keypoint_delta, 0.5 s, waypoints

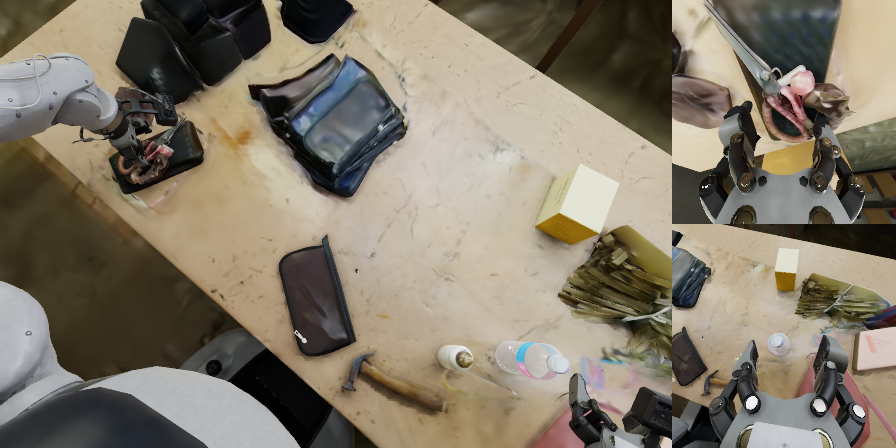R 377 603 -74, 32 58 75, 92 -1 -39, 84. L -438 843 407, 4 100 2, 36 1 -93, 77. Camera 891, 0 96 27, 100 0 0

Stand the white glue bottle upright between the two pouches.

R409588486465500492467502528 L494448498518500504501500507
